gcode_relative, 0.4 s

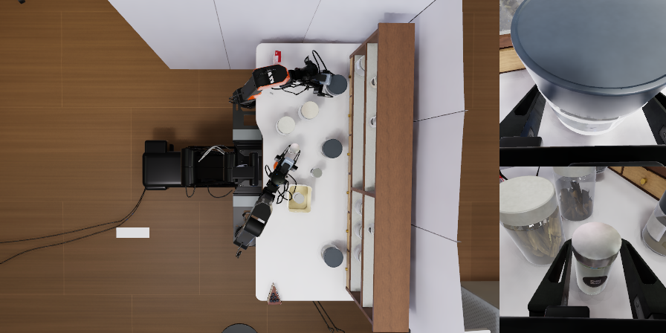R 216 85 103, 49 84 -25, 86 -50 1, 43. L 391 370 72, 91 -19 -37, -21 -98 0, 85. Camera 10 55 2001, 1 -3 -100, 100 2 1

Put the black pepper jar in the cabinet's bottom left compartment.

T1 G91 G1 X2.3 Y-4.7 Z4.5 A-0.2 B0.1 C-0.8 S28.5
T2 G91 G1 X3.0 Y-0.2 Z4.8 A-0.1 B-0.1 C0.8 S71.1
